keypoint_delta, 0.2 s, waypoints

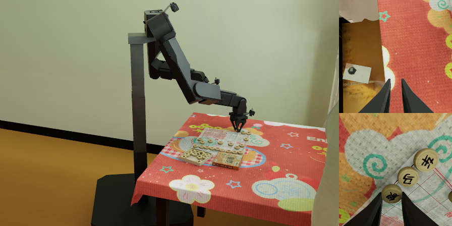R 388 772 1842, 1 100 0, 37 0 -93, 27. L 275 685 2125, 50 83 -25, -44 0 -90, 16. Base. Camera 797, 0 34 94, 100 0 0

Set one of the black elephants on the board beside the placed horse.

R499502501500499494497499503 L500500500502500504498500496 B500500500
